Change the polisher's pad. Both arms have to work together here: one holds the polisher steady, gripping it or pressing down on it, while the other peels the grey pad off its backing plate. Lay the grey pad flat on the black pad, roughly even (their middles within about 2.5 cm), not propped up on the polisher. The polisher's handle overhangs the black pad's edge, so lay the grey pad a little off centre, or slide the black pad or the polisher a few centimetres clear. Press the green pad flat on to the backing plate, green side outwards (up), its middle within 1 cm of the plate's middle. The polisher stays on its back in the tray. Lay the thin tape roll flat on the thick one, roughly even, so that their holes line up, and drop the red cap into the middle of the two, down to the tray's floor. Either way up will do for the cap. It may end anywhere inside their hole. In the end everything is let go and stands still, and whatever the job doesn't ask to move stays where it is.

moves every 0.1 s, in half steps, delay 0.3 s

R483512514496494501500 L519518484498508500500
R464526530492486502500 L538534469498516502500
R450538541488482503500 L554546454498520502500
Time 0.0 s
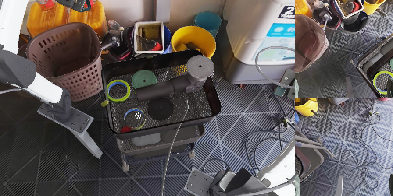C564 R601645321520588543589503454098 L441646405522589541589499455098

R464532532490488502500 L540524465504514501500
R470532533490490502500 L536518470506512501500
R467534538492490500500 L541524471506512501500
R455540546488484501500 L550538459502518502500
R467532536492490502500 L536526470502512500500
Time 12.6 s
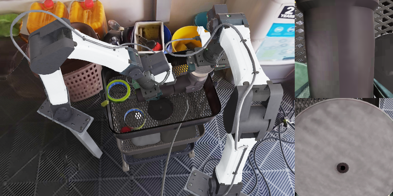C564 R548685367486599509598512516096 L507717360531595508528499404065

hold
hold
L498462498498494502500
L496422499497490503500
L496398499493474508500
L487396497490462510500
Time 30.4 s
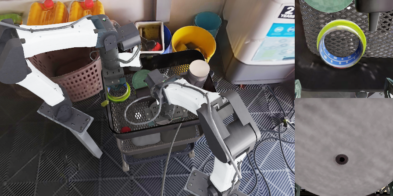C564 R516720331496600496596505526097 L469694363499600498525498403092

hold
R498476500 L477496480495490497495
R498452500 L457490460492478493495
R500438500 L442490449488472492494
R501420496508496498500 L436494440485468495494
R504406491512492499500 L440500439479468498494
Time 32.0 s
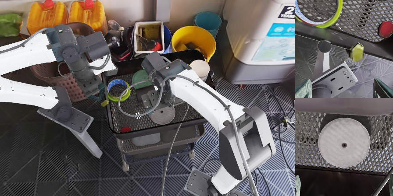C564 R513694338495599513593500536097 L454688342514598487556481420066

R471516594526486497500 L534516458481462498494
R477510574522490497500 L529516471485468499495
R478504578524490499500 L533514473485466499500
R475502585527488500500 L538516469485466499500
R470506600529488500500 L545518462483464497500
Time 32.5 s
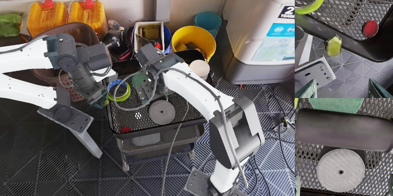C564 R508696351495597522590494544097 L457689334518596480569473433056

R478506580524490499500 L537518474485470499500
R478512580526490498500 L539518473484466499500
R474514581529488500500 L544518468484464499500
R472518590531488500500 L545522462484464499500
R476538579531488500500 L535518474487472499500
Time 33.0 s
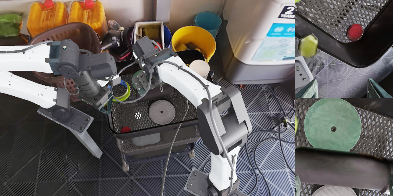C564 R504699363494595532586489549097 L463689329523594477579468447055

R482550561533488501500 L524516489492478500500
R487556546531488502500 L516514497494486501500
R493548532525492501500 L510516498497492503500
R495522515519496502500 L506516499
R500506498515498501500 L503516497
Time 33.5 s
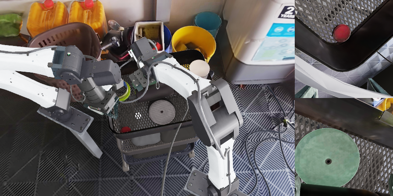C564 R500708373491590543582482555097 L468690324528593475584463461055

R504502481510500500500 L502514498
R510500478505500497500 L502508498
R512500471
R512502469
R513502465
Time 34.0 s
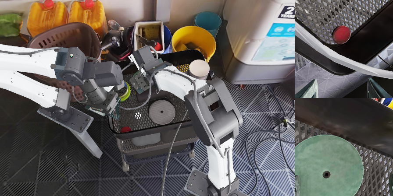C564 R500711375487585550581480555097 L468692324527593474586464463055

R512504463
R512504461
R512506461
R509506465
R508506472
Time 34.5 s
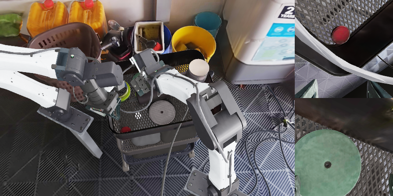C564 R500710373488585552581479554097 L469692324528593474586464463055

R507508476
R507508476
R507508476
R507508476
R506508478
R504508483
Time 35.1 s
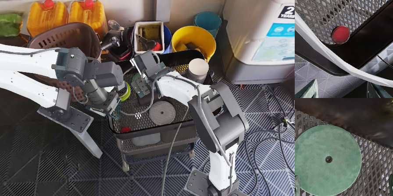C564 R501710371488584552582478554097 L469692324528593474586464463055

R504508489
R502508491
R503508493
R503508493
R501506496
